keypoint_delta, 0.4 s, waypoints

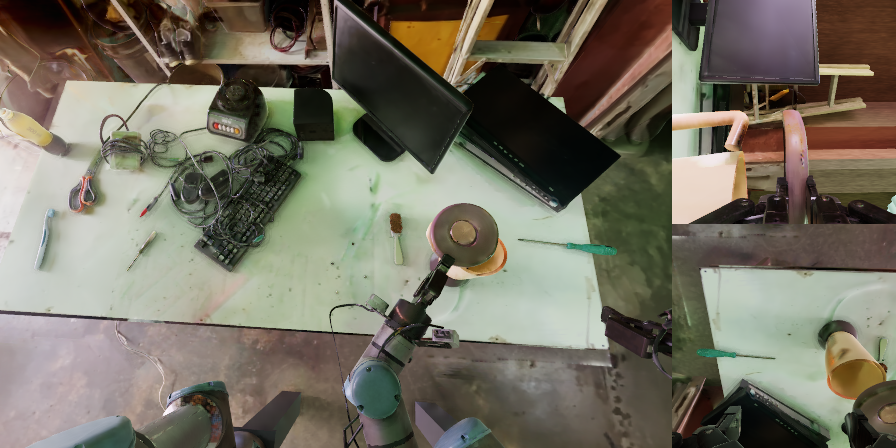R 426 532 28, 3 88 48, -100 0 6, 88. L 203 687 138, 59 -4 81, -1 -100 -4, 16. Camera 948, -3 95 31, 100 3 0

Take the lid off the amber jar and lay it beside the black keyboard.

L371519577373493542372462544
